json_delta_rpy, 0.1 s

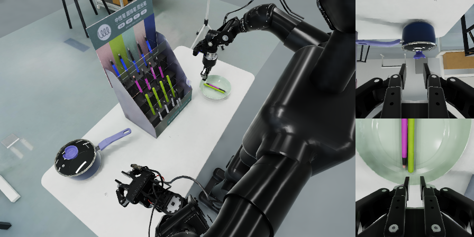R 437 -303 74, 6 1 -100, -9 100 1, 20. L 365 413 209, 87 8 -49, -7 100 4, 30. Camera 103 451 860, 32 -45 -84, -82 -58 0

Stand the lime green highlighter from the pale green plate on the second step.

{"right": {"position": {"x": -2.1, "y": -1.2, "z": -3.2}, "rotation": {"roll": -0.1, "pitch": 0.3, "yaw": 0.2}, "grip": 0.21}}
